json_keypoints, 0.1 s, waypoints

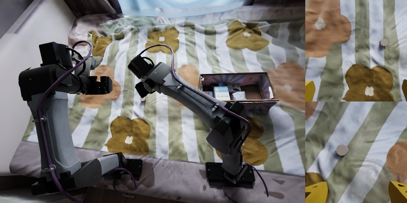R 347 110 215, 42 23 -88, 55 -83 4, 64. L 281 298 340, 48 0 -88, 0 -100 0, 93. Camera -1 9 792, 42 12 -90, 5 -99 -11
{"right": {"points": [296.9, 82.2, 320.4, 323.6, 144.9, 213.0, 370.3, 74.7, 216.8]}, "left": {"points": [223.1, 297.9, 444.8, 280.9, 241.1, 339.8, 280.4, 354.1, 339.3]}}

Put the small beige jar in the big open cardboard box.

{"right": {"points": [301.3, 128.2, 242.8, 330.4, 195.7, 139.2, 381.5, 130.0, 144.3]}, "left": {"points": [223.0, 297.9, 444.9, 280.8, 241.1, 339.9, 280.4, 354.1, 339.3]}}
